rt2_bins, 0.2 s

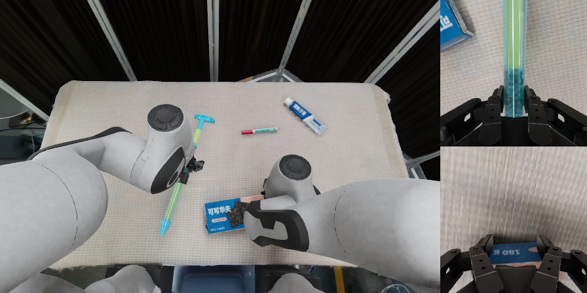R 273 -179 28, -12 -3 -99, -97 -22 12, 60. L 368 109 119, -1 2 -100, 22 98 1, 25. Camera 152 -10 852, 37 1 -93, 5 -100 1

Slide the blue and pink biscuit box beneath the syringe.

0 123 141 128 125 127 122 76 128 130 128 128 128 113 255
